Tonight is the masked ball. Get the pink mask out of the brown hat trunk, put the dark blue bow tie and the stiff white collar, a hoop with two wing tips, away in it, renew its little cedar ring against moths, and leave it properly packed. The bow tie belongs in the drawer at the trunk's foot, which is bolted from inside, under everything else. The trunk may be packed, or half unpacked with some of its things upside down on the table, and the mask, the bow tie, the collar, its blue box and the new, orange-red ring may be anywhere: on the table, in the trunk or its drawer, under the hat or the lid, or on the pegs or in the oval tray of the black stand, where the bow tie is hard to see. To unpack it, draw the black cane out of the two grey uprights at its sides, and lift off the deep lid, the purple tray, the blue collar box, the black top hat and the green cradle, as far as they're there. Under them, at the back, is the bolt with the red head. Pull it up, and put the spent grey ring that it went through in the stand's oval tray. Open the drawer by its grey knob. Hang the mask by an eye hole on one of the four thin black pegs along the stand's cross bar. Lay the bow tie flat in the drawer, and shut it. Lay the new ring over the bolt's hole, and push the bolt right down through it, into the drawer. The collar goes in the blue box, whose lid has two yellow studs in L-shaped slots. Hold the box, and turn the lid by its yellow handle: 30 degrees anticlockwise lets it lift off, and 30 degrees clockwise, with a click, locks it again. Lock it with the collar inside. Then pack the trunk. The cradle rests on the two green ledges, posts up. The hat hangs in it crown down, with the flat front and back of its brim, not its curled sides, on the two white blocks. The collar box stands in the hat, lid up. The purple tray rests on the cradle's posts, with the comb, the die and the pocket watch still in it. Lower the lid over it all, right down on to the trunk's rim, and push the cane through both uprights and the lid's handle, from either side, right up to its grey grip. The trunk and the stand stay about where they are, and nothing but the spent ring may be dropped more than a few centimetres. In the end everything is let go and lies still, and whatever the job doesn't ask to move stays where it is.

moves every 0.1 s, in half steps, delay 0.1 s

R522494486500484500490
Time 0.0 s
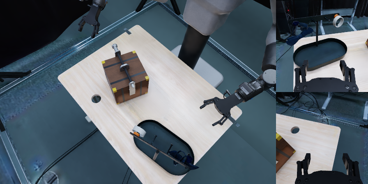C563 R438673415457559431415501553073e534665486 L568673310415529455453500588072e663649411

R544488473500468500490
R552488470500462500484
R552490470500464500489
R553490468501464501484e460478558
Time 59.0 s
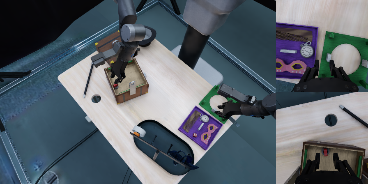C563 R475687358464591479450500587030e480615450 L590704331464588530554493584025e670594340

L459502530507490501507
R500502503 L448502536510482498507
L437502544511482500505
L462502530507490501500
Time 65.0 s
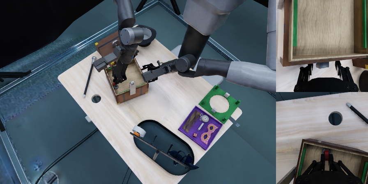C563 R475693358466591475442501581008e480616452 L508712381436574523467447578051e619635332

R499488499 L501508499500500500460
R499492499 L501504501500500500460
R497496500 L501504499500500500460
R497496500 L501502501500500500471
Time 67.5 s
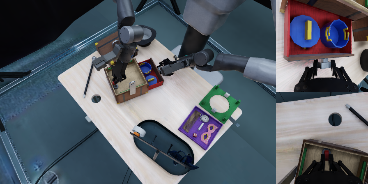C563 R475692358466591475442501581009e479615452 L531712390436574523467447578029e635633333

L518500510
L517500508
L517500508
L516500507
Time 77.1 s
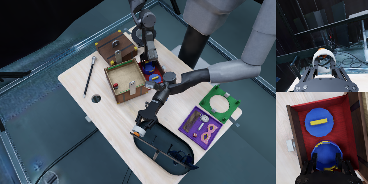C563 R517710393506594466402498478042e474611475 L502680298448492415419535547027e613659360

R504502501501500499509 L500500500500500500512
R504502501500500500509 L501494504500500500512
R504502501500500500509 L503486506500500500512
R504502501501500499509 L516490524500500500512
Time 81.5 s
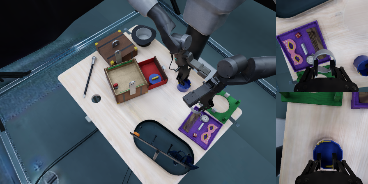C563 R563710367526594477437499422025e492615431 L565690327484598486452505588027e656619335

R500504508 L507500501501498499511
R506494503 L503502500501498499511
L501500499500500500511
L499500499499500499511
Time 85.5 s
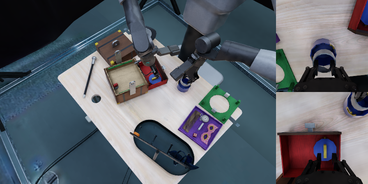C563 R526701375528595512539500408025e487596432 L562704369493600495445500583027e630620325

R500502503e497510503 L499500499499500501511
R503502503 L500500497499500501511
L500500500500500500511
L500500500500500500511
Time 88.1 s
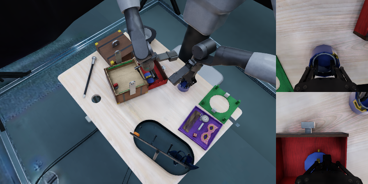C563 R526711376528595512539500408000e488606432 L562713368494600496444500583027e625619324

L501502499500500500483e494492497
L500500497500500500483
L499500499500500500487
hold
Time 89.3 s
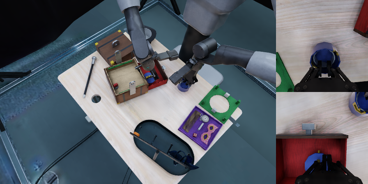C563 R527709376529595512539500408009e487605433 L563708369495600496444500583012e628616324

R469480512504506493510 L487470470502512524527
R465494513504506493515 L497490460502512530540
R472500509503506494509 L502502460502514533536
R483512506503504497506 L515504462500510534526
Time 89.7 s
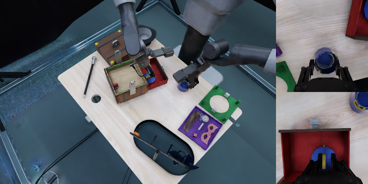C563 R522707379534593513536500407024e485604435 L559704362472596499455488588062e642609326

R493520501 L521502464502506535510
R499524501 L527498470500504534500
R497526503 L531496469498504534500
R497516503 L535492478498504534500
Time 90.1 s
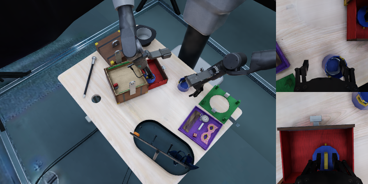C563 R521711379535593513536500407026e486606435 L561702355446584500466477591071e659601332

R499506501 L541494478495502534500
R499502499500500500474 L544494490492502534500
R497502500500500500474 L548496500490504533500
R497500500500500500485 L550502518486506528500
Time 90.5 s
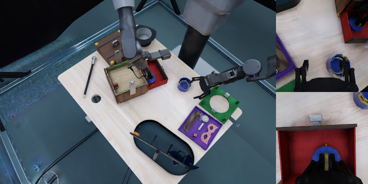C563 R521711379535593513536500407008e486607435 L567699353425566498476475594071e667596338

R497500500501500501493 L550510529480506526500
R497500500501500501493 L537524553478502523500
R497500500500502500493 L529536565476498519500
L516528555490498510500
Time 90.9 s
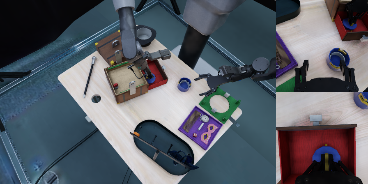C563 R521711379535593514536500407008e486607435 L574701360413549488480490597071e663603336

L506530542493494507500
L496526533486488511500
L495530542489490511500e469590512
L497522528494494506500e489558517
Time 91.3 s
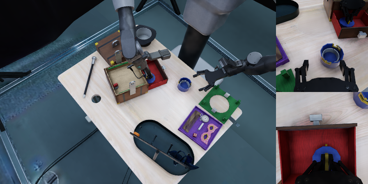C563 R521711379535593513536500407008e486607435 L573706367411540478474496596071e655619334

Re503492494 L499518518494492506500
Re503492494 L493514513493490507500
L492516517494492506500
L494512511496494504500
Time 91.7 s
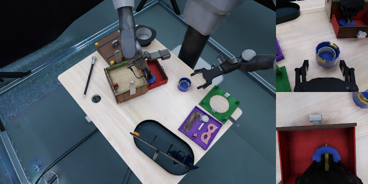C563 R521711379535593513535500406008e486606435 L572708370411536471469498595071e653628337

L496512510496496504500e514526525
L494510509496496504500e522524529
L499512507497494503500
L497510509496492504500
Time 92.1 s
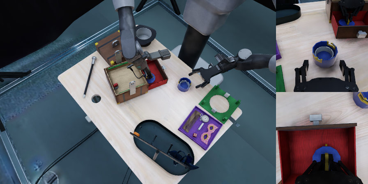C563 R521711379535593513535500406008e486606435 L571710371411532467465500594071e654633342

L497506506
L499504504e517502514
Le518496510
L504502496
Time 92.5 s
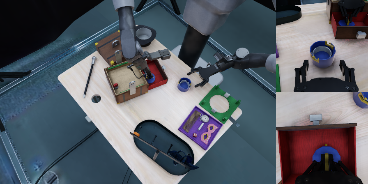C563 R521711379535593513535500406008e486606435 L571711372411530465463500593071e654636344

hold
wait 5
R507484504
R514470506
R520446505 L489504494
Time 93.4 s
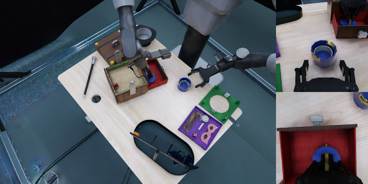C563 R522708380535593514535501406008e485603436 L571711372412531465463501593071e656636345

R523432505 L479510490500502500500e509500508
R517446503 L479508490e514500511
R530454495500506500493 L484508490
R544452490500514500493 L483508492
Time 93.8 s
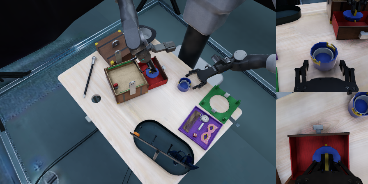C563 R526699381535593513533501406008e483598437 L568713370411531466464501593071e656636346

R537460488499508499493 L484502496
R545482485499512499493 L487502496
R562494480500522500493 L489502497
R579494477499524499493 L487502496e507502507
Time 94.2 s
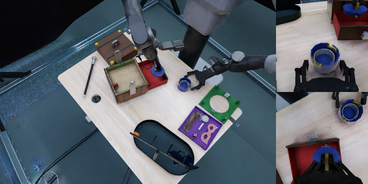C563 R537694377535593508520501402008e484595436 L565714369411531466465501594071e656637347

R556496485499516499493 L489502497e510500510
R555496487500516497493 L491504497
R566496481500522497493 L490504499
R579496479500522497493 L489502497
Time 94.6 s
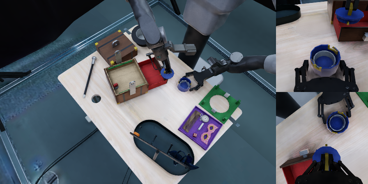C563 R548693373536593502505500400008e486598433 L564715369411531466464501593071e656637347

R555496487500514497493e510532490 L489500497
R552498487499514499493e510538493 L489500497
R555498484500520497493 L489502497
R559496488500516497493 L489502497
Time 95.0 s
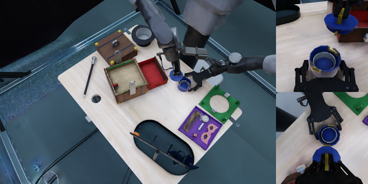C563 R557693370536593498494500400008e489602431 L562715368411531466464501593071e656638347

R545498488501512499493 L491502497
R537498491501510499493 L493500499
R521498493499506499493e504526501 L494500500
R514506497499504499493e503530506 L494498500
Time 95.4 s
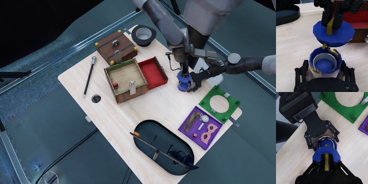C563 R563693368535593495488500401008e491606428 L561715368411531466464501593071e656638347

R517510500
R513512498501504499493 Le509498506
R510510496 Le509498506
R508510497500504497493
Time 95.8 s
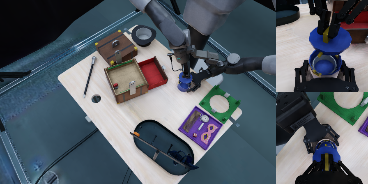C563 R565695368536593495486500401008e492610429 L561715367411531466464501593071e656638348

R510510498e504524504
R508510500501504499493
R508506497
R506502497 L501500501500502500460
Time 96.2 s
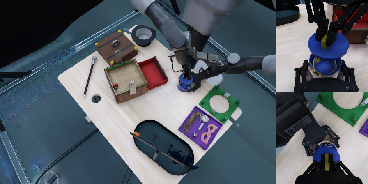C563 R566697368536593495484501401008e493612429 L561715368411531466464501593071e656638348

L500500500500502500460
L500500500500500500460
L500500500500500500460
L500500500500500500460
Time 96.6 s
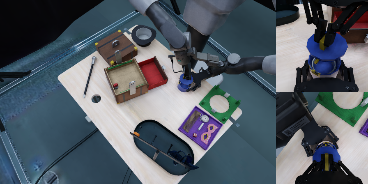C563 R566698367536593495484501401008e493613429 L561715368411531466465501594066e656638348

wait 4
R500506500
R500510500
R500514500
R500514500
R500514500
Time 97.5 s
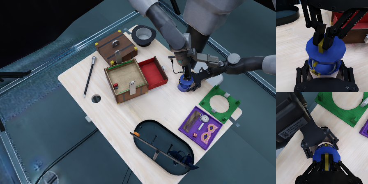C563 R567699367537593494483501401008e494614429 L561715368411531466465501594066e656638348

R500514500
R499510501e504520504
R499510501e506522506
R500512500
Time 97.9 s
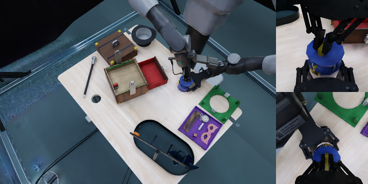C563 R567701367537593494484500401008e494616429 L561715368411531466465501594066e656638348

R499514501
R499510501
R499510501
R499512499
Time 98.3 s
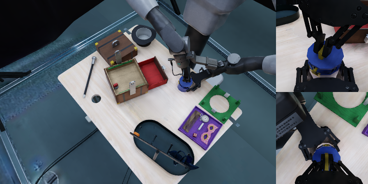C563 R567704367537593494483501401008e495619430 L561715368411531466465501594066e656638348

R499516501e507520504
R500512503e506520506
R503510503
R500510500
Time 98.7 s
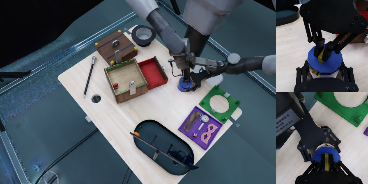C563 R567706367537593494483501401008e496621430 L561715368411531466465501594066e656638348

R500512500
R500510500
R500506500
Re504510501
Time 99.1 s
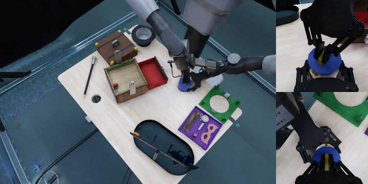C563 R567707367537593495483501401008e496622430 L561715368411531466465501594066e656638348

Re504510501
hold
hold
R499500499501514499493
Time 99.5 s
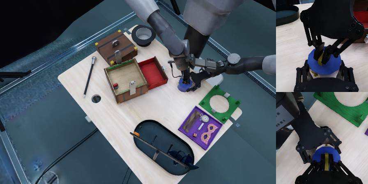C563 R567707367537593494483501401008e496624431 L561715368411531466465501594066e656638348

R499500496501530501493
R499502496500538500493
R497502497500538500493
R497500497500536500493
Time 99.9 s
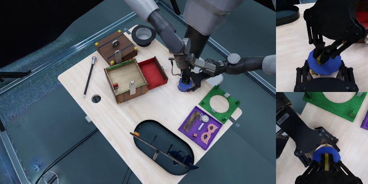C563 R567707366534593486460501408008e496629435 L561715368411531466465501594066e656638348

R497500497500536500493
R500500497500538500493
R500500497500538500493
R499500499499522499493
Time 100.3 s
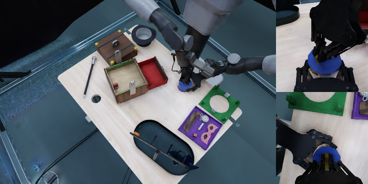C563 R567707365528593478437501422008e499637441 L561715368411531466465501594066e656638348

R499500499499506499493
hold
hold
hold
R499502499500500500516 L500500500500500500514
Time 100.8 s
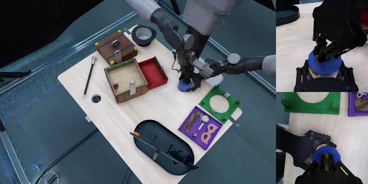C563 R566707365528593477435501424008e500641443 L561715368411531466465501594066e656638348

R499502499500500500516 L500500500500500500507
R500500500499500501513 L500500500500500500506
hold
hold
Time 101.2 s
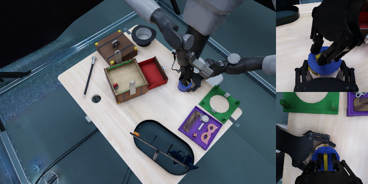C563 R566707365528593476435500424022e500641443 L561715368411530466465501594071e656638348

hold
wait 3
R500474500
R500448500
R490436496500508492500 L520494505
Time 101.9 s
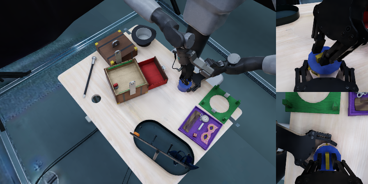C563 R568703366529593477434502425022e498639444 L561715368411531466465501594071e657637348

R473446496500514492500 L540486514
R465462499501524484500 L557484519
R465468499501528479500 L561482523
R463474503504530476500 L550466512499498496500
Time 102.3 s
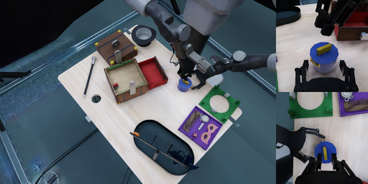C563 R561694366535590474425511435022e492635447 L570711371411530466465501594071e661634348

R467474502504530476500e485514552 L537452500496498496500e537456500
R470478499501526479500 L522446474489494494487e535450495
R475482500500520483500 L519450452483490489487
R479482502501518484500 L514448443480488489491
